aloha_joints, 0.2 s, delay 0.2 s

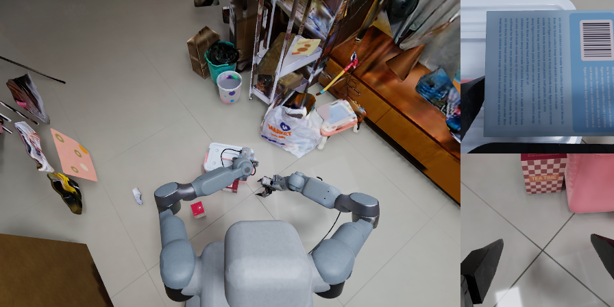R joints -12 46 -67 74 38 -2 -29, 439 -97 105, 13 62 -77, 98 -20 1, 81. L joints 9 -70 50 -82 -105 29 -59, 570 -29 223, 48 -11 -87, -22 -98 0, 100. Camera 32 57 1492, 42 0 -91, -2 -100 -1
[0.154, -1.228, 0.880, -1.429, -1.832, 0.507, -1.037, 0.99, -0.208, 0.797, -1.173, 1.283, 0.668, -0.030, -0.499, 0.80]

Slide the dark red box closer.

[0.129, -1.191, 0.852, -1.533, -1.897, 0.525, -1.124, 0.99, -0.208, 0.797, -1.173, 1.283, 0.668, -0.030, -0.499, 0.81]
